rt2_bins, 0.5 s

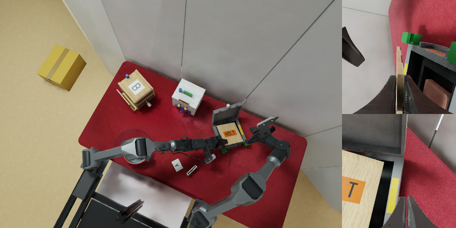R 498 -384 128, 41 50 -77, 78 -63 0, 0. L 380 -284 94, 50 -82 -28, -33 12 -94, 6. Camera 99 -110 1290, 24 13 -96, 42 -91 -1

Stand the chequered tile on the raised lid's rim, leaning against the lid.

0 128 128 128 128 128 128 255 134 134 148 69 167 129 255
